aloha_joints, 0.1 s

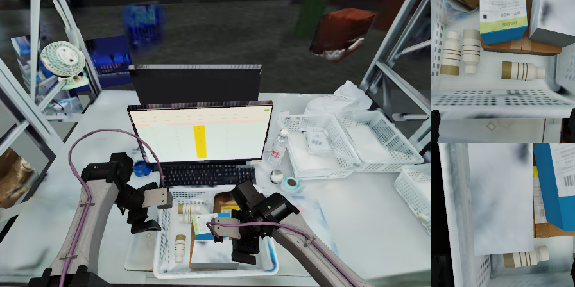R joints 33 72 67 -74 -16 -53, 170 -65 203, 1 33 -94, 100 -5 -1, 90. L joints 5 84 83 -89 28 88, 245 172 238, 4 -47 -88, -99 -11 1, 90. Camera -55 -6 880, 68 0 -73, -1 -100 0
[0.081, 1.471, 1.444, -1.547, 0.487, 1.543, 1.00, 0.574, 1.256, 1.173, -1.291, -0.279, -0.921, 1.00]

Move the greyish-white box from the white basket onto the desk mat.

[0.081, 1.471, 1.443, -1.547, 0.487, 1.543, 1.00, 0.602, 1.265, 1.141, -1.240, -0.267, -0.895, 1.00]
